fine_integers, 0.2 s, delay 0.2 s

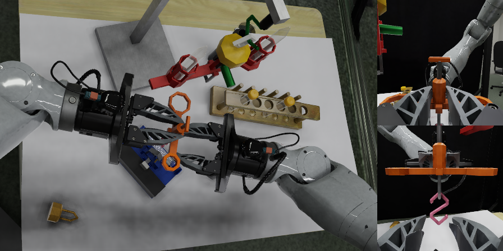R 303 -99 155, 24 97 -4, 97 -24 0, 35. L 312 -65 232, -24 -97 8, -97 24 0, 16. Camera 149 203 924, 22 -38 -90, -10 -93 37
30293,-9915,15458,-14182,-11057,-13648,3531,31195,-6466,23211,9754,-12490,10609,1595

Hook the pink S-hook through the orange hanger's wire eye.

29871,-11685,16664,-14214,-11079,-13653,3594,31222,-6445,23183,9755,-12473,10618,0
